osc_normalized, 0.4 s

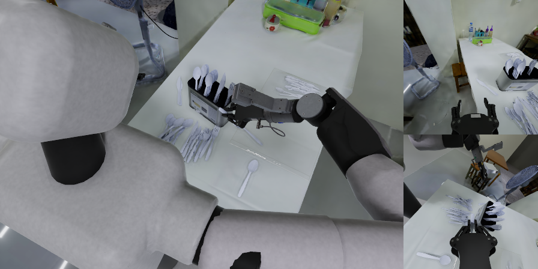R 377 -88 224, 6 81 -58, 93 18 33, 10. L 465 314 146, 77 -24 -59, -28 -96 3, 70. Camera -64 -215 839, 47 22 -85, 43 -90 0

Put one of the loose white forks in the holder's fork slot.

[0.172, -0.025, 0.143, 0.359, 0.169, -0.183, 1.00, 0.000, 0.000, 0.000, 0.000, 0.000, 0.000, -1.00]
